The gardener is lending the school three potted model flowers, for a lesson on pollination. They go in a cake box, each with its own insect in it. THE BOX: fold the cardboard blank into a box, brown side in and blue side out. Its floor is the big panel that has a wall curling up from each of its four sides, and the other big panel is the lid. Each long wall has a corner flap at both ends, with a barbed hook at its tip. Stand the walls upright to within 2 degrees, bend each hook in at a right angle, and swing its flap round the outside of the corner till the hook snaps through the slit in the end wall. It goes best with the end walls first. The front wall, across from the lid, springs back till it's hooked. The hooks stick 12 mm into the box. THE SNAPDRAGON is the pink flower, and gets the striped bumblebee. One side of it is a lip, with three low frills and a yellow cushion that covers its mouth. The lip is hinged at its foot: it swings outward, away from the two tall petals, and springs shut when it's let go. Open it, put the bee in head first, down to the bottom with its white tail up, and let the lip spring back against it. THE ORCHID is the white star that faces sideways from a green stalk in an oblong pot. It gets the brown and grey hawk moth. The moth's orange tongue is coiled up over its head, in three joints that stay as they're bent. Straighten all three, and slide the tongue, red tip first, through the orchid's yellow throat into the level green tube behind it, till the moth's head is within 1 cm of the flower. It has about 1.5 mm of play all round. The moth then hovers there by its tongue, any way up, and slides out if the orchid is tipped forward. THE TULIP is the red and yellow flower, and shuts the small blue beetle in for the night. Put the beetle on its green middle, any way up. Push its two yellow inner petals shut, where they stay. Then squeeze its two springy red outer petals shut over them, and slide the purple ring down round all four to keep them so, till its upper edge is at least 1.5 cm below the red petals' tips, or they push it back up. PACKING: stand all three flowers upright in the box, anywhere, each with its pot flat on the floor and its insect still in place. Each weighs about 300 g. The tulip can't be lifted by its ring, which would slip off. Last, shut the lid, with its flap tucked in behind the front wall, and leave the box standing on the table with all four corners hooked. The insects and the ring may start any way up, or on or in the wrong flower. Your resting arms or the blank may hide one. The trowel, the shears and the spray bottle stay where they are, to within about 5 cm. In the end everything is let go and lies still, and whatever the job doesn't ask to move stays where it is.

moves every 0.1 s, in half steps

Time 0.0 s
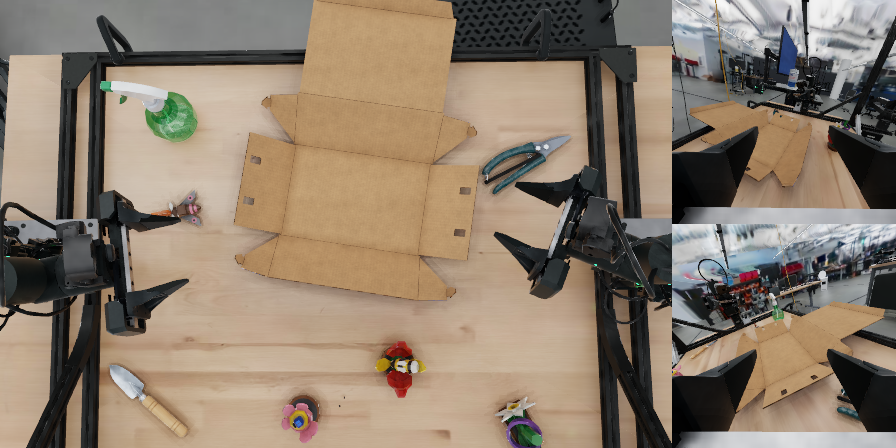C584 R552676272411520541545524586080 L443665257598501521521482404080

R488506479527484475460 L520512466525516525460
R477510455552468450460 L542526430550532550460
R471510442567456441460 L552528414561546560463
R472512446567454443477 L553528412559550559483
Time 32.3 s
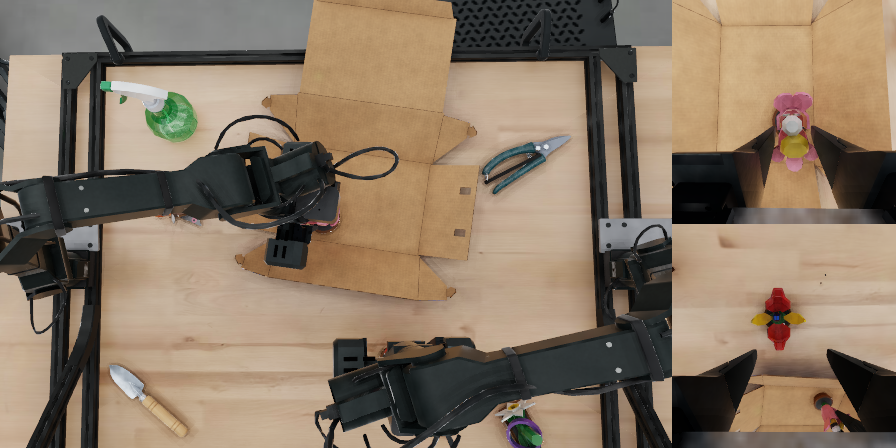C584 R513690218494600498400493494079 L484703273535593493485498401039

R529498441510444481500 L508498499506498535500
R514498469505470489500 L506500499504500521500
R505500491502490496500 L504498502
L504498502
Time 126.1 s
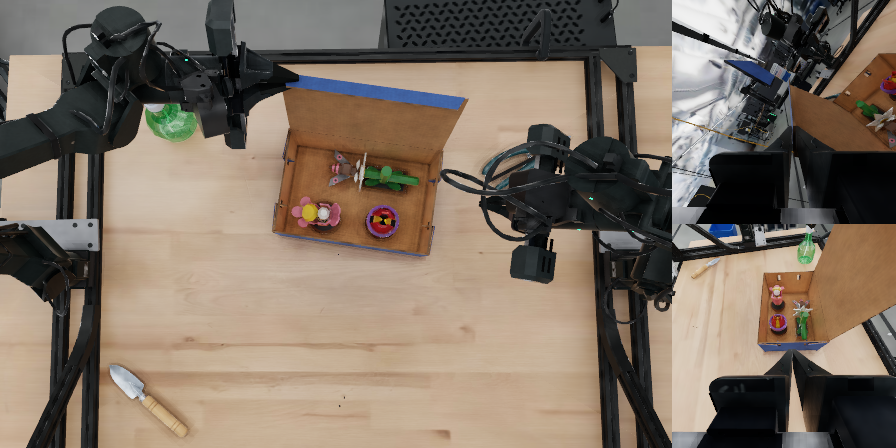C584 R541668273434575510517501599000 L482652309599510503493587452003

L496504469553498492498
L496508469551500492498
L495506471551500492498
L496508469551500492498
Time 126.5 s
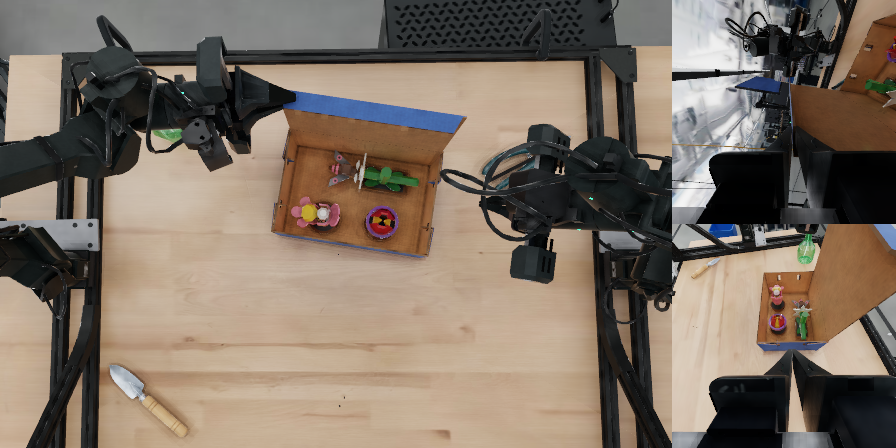C584 R541668273434575510517501599000 L481653303600502506499599487003

L496510467551500494498
L496512469551498494498
L495512471551498492498
L495514473551498492498
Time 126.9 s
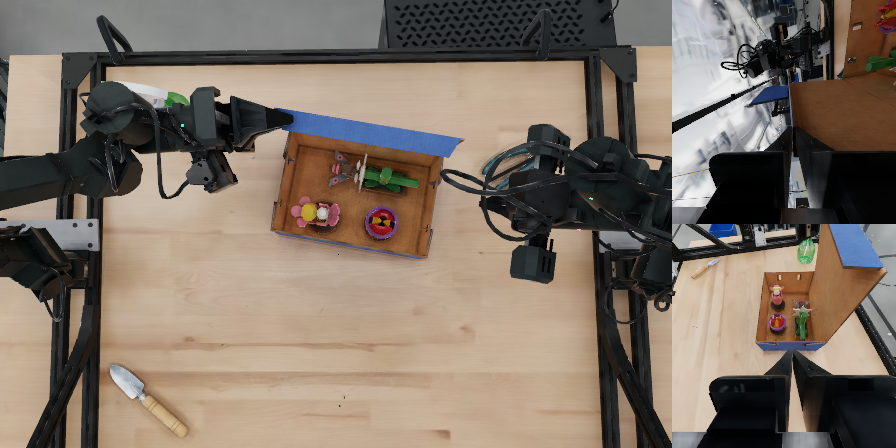C584 R541668273434575510517501599000 L480654297600495505504597523002

L497516473553500492498
L495514475553498492498
L498508486531498496498
L498502496510500499498
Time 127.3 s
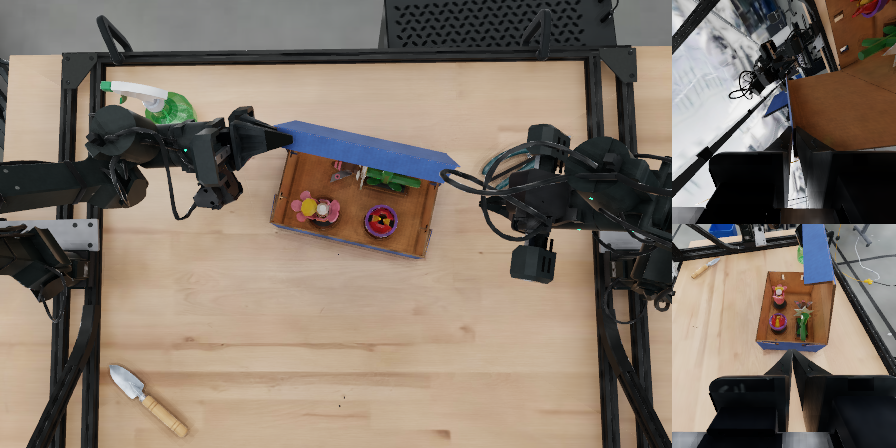C584 R541668273434575510517501599000 L479657292600490502508587548003

hold
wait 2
L500498504
hold
hold
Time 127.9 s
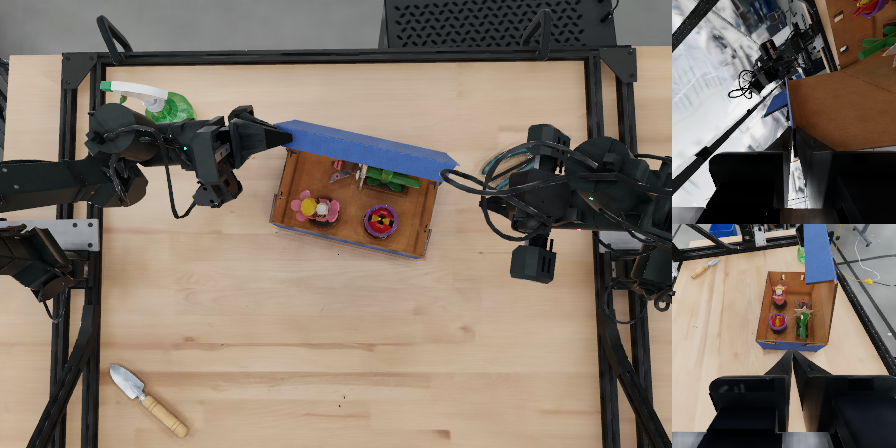C584 R541668273434575510517501599000 L479657293600491502508587548003

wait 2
L500500498500500500514
L500500500500500500512
L500502500500500500509
hold
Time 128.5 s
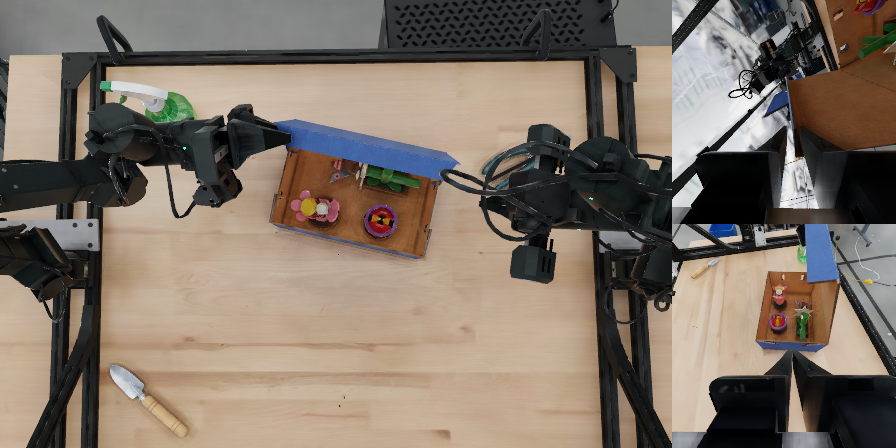C584 R541668273434575510517501599000 L479656293600490502508587549014

hold
hold
R501476540500504502500
R505454581502508504500
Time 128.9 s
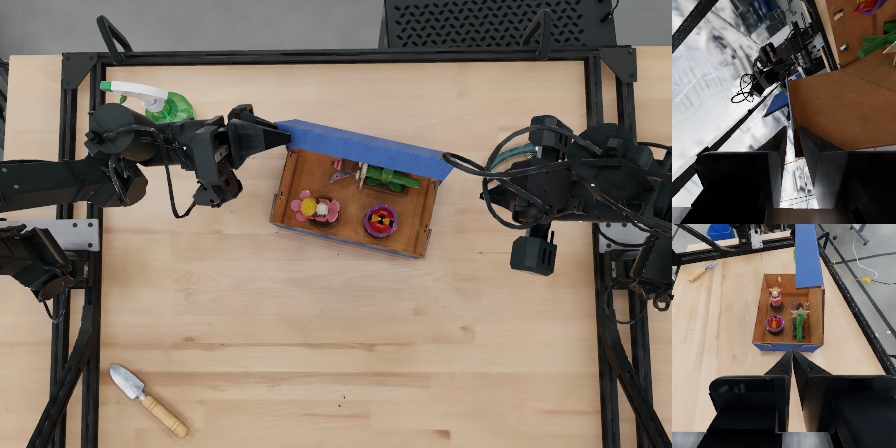C584 R541665278434574512519501598000 L479657293600490502508587549014

R486446599503508506500 L462506500
R465452591503508506500 L422510497
R431468570501506506500 L428514498474500515500
R405482551 L456512497446500528500
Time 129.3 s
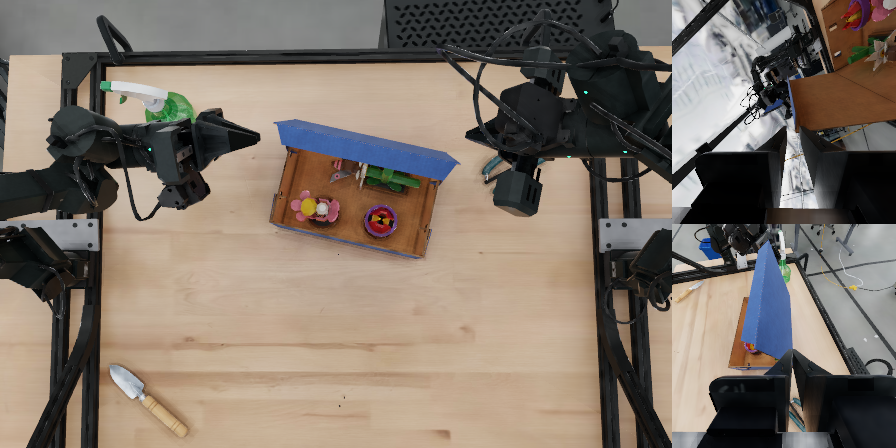C584 R532658294432571516523501597000 L468658292600496503503592539014

R393492538 L470514498430496534500
R393494536 L470512498430494532500
R422502497 L468508498432492530500
R451508458 L468510496432492530500
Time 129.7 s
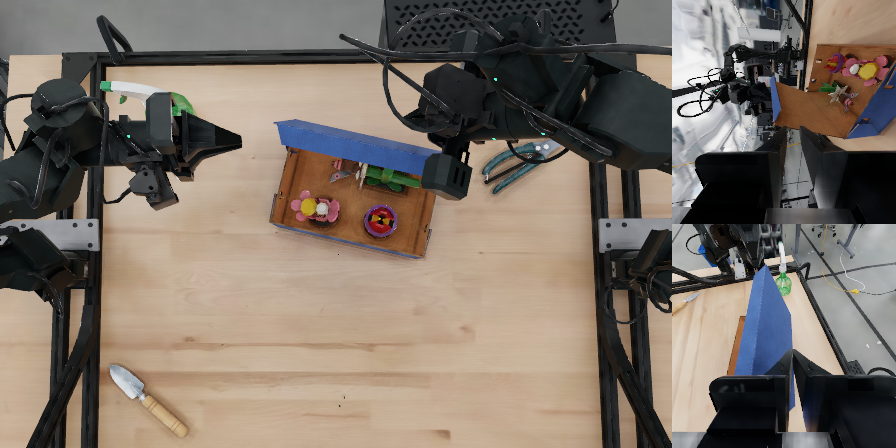C584 R514658297432571516523501597000 L462660292598521504480597490014

R473514436 L470508497432490528500
R482514433 L470508495430488526500
R485524436 L470508497431486524500
R485532436498500502500 L468508496433484524500
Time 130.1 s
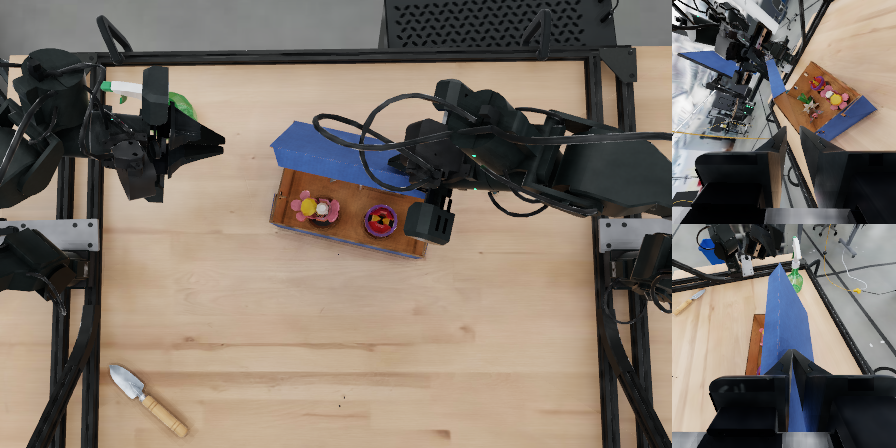C584 R510662284432571517524500597000 L455661291592539499467576444014

R487538440 L470506495433484524500
R486542444 L470506495431482524500
R488548448 L470508495431480524500
R487554452 L470508497433478524500
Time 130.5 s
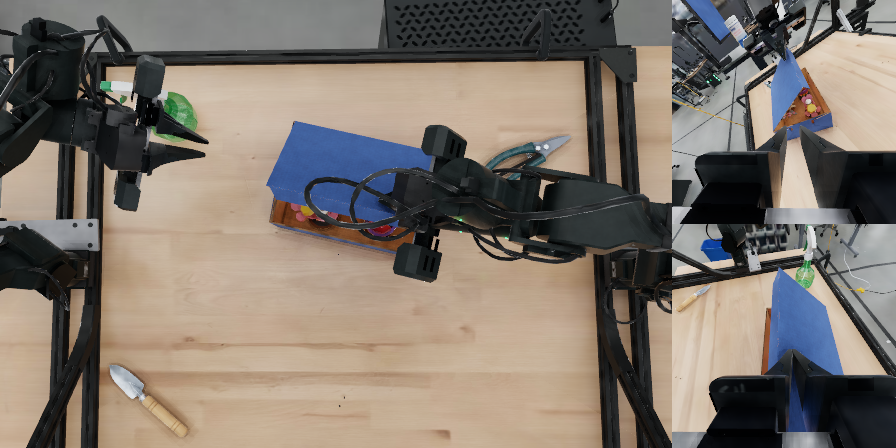C584 R508670273431571517524500597000 L449663290585552489468535412014

R491560459 L470508497433478524500
R492564463 L470506495433478522500
R493562471 L482502496460486513500
R494558479 L494502499487494505500
